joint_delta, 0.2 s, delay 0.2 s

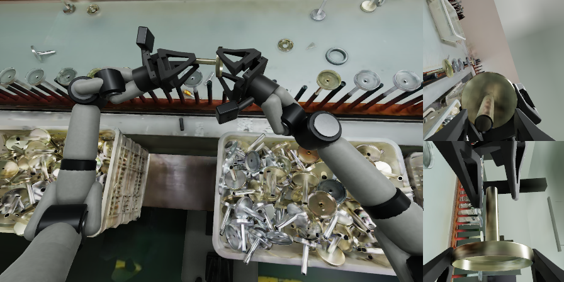R joints -22 42 -34 -114 -41 -12 -5, 576 9 316, 62 79 -2, 8 -3 100, 63. L joints -19 24 1 -90 100 68 -20, 582 77 318, 32 -94 12, -31 2 95, 37. Torso joints 706. Base. Camera 290 -9 651, 30 8 -95, 6 -100 -7

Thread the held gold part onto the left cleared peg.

R497547515496512469498482 L500527511494453524443501
